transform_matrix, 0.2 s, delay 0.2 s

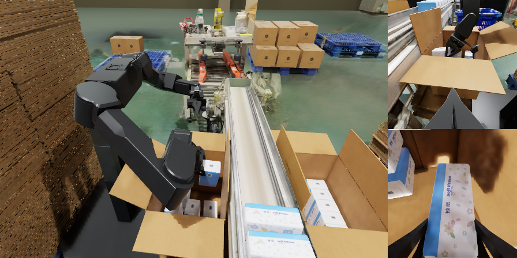R 351 -99 255, 50 20 -84, -1 97 22, 56. L 296 171 360, 13 -96 -26, -99 -13 0, 0. Camera 386 -788 933, -9 82 -56, 99 11 0
right matrix: -0.863 -0.014 0.504 0.351 0.101 0.975 0.200 -0.099 -0.494 0.223 -0.840 0.255; gripper: 0.056
left matrix: 0.032 -0.991 0.127 0.296 -0.254 -0.131 -0.958 0.171 0.967 -0.002 -0.256 0.360; gripper: 0.000

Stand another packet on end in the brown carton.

right matrix: -0.866 0.012 0.500 0.371 0.055 0.996 0.071 -0.077 -0.497 0.089 -0.863 0.172; gripper: 0.015
left matrix: 0.032 -0.991 0.126 0.296 -0.253 -0.130 -0.959 0.171 0.967 -0.002 -0.255 0.361
